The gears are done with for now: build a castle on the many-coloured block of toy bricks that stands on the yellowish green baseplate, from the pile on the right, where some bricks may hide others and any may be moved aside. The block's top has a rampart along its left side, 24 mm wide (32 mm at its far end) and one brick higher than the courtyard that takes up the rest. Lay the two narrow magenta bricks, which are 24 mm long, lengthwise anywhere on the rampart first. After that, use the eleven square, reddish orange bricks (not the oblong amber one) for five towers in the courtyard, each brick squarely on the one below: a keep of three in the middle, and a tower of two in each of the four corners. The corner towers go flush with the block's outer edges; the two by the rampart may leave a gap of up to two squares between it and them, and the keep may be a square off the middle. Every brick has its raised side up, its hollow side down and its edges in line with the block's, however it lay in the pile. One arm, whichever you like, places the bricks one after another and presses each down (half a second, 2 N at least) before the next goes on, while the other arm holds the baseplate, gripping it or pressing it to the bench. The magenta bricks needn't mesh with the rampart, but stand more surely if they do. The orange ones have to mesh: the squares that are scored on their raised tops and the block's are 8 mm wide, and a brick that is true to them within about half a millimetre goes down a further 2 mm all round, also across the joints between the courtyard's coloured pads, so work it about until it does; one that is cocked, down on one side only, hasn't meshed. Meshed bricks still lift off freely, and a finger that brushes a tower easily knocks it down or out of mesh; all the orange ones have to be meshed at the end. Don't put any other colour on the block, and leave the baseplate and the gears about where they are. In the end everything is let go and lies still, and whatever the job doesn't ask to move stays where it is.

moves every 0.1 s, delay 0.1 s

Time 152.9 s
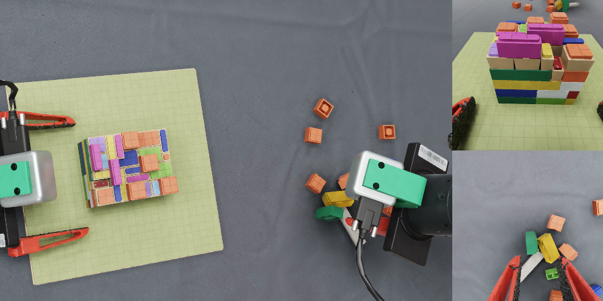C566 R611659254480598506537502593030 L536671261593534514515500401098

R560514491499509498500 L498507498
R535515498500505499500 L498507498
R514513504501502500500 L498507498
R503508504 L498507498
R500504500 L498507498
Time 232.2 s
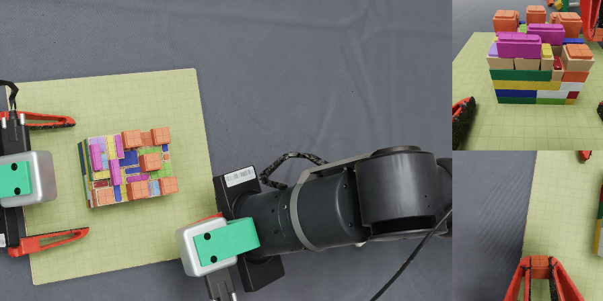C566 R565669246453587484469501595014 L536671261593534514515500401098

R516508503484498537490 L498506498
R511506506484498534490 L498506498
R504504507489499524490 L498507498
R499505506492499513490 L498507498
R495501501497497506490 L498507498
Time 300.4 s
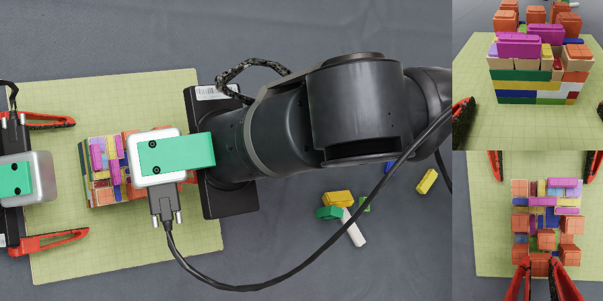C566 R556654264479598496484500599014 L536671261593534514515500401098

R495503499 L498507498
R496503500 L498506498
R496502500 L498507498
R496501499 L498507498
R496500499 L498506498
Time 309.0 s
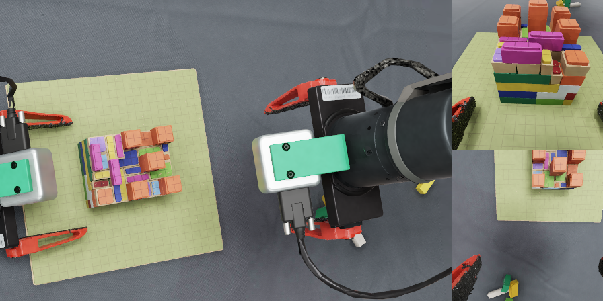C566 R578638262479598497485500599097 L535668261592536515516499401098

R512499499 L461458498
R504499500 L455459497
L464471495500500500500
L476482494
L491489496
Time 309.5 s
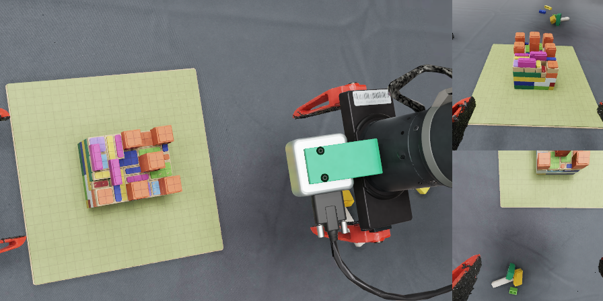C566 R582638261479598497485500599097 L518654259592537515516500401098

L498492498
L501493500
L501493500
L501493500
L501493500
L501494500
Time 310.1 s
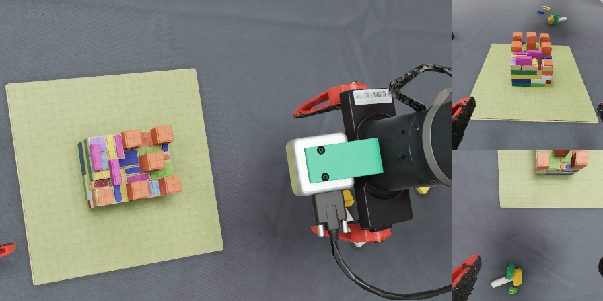C566 R582638262479598497485500599097 L517653258592537514516499401098

L500496500
hold
hold
hold
hold
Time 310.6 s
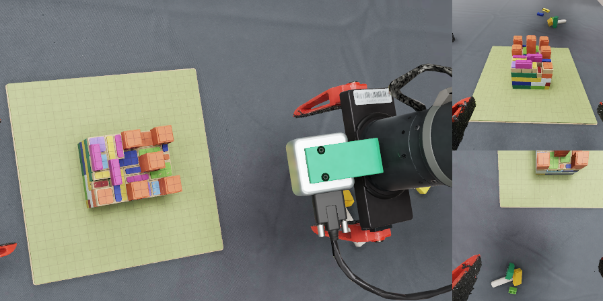C566 R582638262479598497485500599097 L517651258592536514515500401098

hold
hold
hold
hold
hold
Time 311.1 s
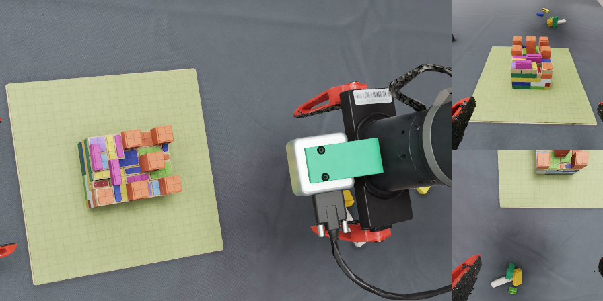C566 R582638262479598497485500599097 L517651258592536514515500401098

hold
hold
hold
hold
hold
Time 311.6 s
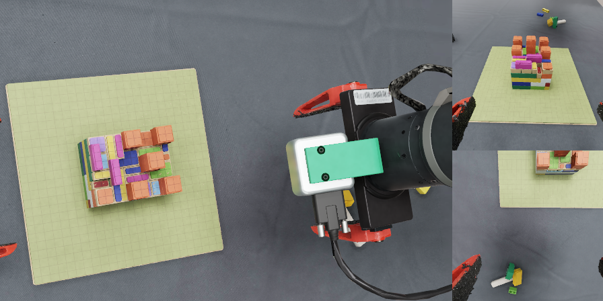C566 R582638262479598497485500599097 L517651258592536514515500401098

done
